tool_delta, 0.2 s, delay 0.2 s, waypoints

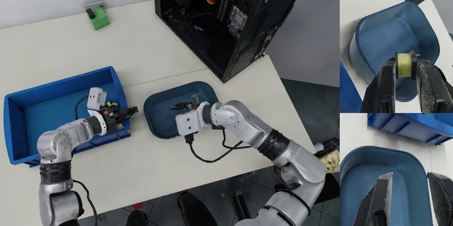R 9 607 234, -79 57 21, -20 -57 80, 27. L -108 615 248, 73 43 53, 65 -68 -34, 15. Camera 761, 0 93 37, 100 0 0

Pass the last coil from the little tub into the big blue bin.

R501499474501502502501 L537408462576514500485
